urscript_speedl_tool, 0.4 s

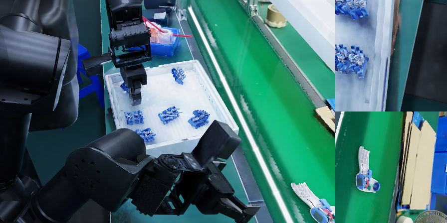R 141 574 410, 77 54 35, 42 -1 -91, 107. L -99 661 783, 0 100 -1, -35 1 94, 0. Camera 780, -1 67 74, 100 1 0

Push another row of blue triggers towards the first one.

speedl(in_tool([0.000, 0.000, 0.000, 0.00, 0.00, 0.00]), a=5) # right
rq_move(0) # right
speedl(in_tool([0.013, -0.037, 0.005, 0.00, 0.01, 0.21]), a=5) # left
rq_move(255) # left
